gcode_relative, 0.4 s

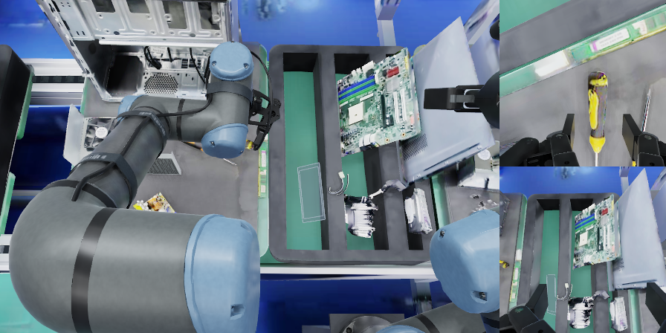R 373 -288 435, 48 1 -88, 0 -100 -2, 88. L 492 53 52, 0 -1 -100, -92 40 0, 46. Camera 73 22 985, 34 0 -94, 0 -100 0

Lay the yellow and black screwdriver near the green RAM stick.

T2 G91 G1 X-0.6 Y1.0 Z-10.4 A-0.1 B0.1 C0.0 S46.5
